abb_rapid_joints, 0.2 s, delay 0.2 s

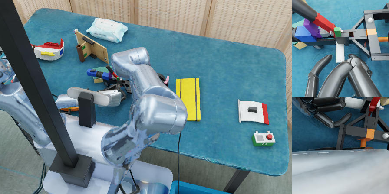R joints 111 -118 -32 -92 16 80 -340, 372 -44 47, -6 51 -86, 99 16 2, 4, tips -3 101 103, -23 107 135, -25 80 84, -39 82 69, -57 80 62. L joints -39 -110 -1 -57 109 57 93, 375 51 40, 70 7 -71, -1 -99 -11, 34, tips 27 92 116, 56 119 141, 46 80 85, 53 84 62, 67 80 48. Camera -353 -277 1058, 57 15 -80, 27 -96 1
T_ROB_R: MoveAbsJ [111.3,-118.0,-32.1,-92.4,16.0,80.0,-340.3], vmax, fine, tool0;
T_ROB_R: g_MoveTo 4.0;
T_ROB_R: Set_thumb [-3.4,101.4,102.6];
T_ROB_R: Set_index [-23.2,106.6,134.7];
T_ROB_R: Set_middle [-24.6,80.5,83.6];
T_ROB_R: Set_ring [-39.2,82.0,69.1];
T_ROB_R: Set_little [-56.7,80.0,61.6];
T_ROB_L: MoveAbsJ [-38.6,-110.3,-0.9,-56.9,109.3,56.7,93.1], vmax, fine, tool0;
T_ROB_L: g_MoveTo 33.7;
T_ROB_L: Set_thumb [27.4,92.2,116.5];
T_ROB_L: Set_index [56.1,119.0,140.8];
T_ROB_L: Set_middle [46.2,79.9,84.7];
T_ROB_L: Set_ring [53.1,84.2,61.8];
T_ROB_L: Set_little [66.8,80.2,48.3];

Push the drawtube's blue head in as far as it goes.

T_ROB_R: MoveAbsJ [111.2,-118.2,-32.1,-92.4,16.0,79.6,-340.5], vmax, fine, tool0;
T_ROB_R: g_MoveTo 0.0;
T_ROB_R: Set_thumb [-3.8,101.2,103.5];
T_ROB_R: Set_index [-23.2,106.4,134.6];
T_ROB_L: MoveAbsJ [-35.9,-103.8,-2.5,-73.0,106.4,52.7,103.7], vmax, fine, tool0;
T_ROB_L: g_MoveTo 41.4;
T_ROB_L: Set_index [56.1,118.8,140.7];
